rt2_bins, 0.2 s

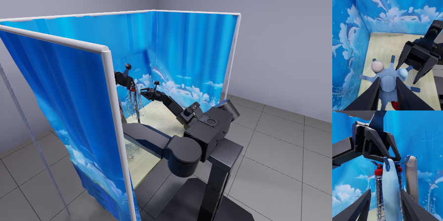R 663 -80 347, 49 78 39, 86 -50 -9, 45. L 704 -42 406, 11 -77 -62, -99 -14 0, 25. Base. Camera -109 569 871, 53 -63 -56, -76 -65 0

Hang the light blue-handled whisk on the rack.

0 126 124 127 129 128 129 137 128 128 128 128 128 128 204 128 128 128
